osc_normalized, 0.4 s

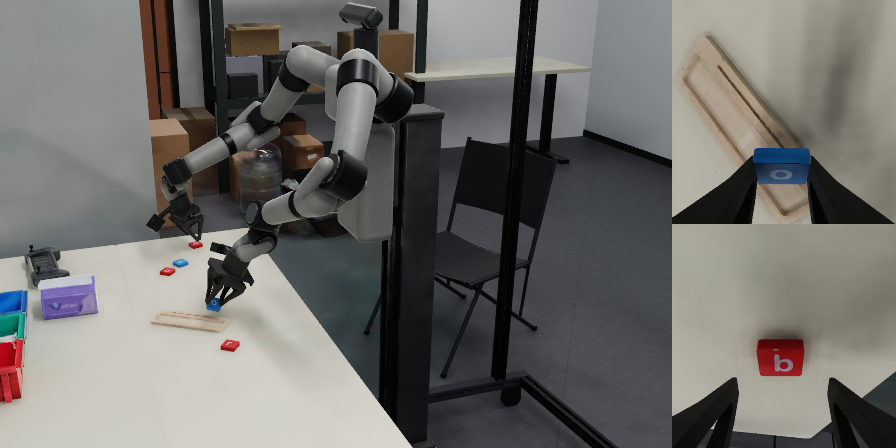R 395 -409 39, -29 -9 -95, 30 -95 0, 57. L 430 63 47, 46 -17 -87, -89 -15 -44, 31. Base. Camera 730 1684 830, -33 -88 -34, -94 35 0

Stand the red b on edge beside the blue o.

[0.000, 0.000, 0.000, 0.000, 0.000, 0.000, -0.29, -0.047, -0.042, 0.017, -0.325, -0.120, 0.288, 1.00, 0.000, 0.000, 0.000]
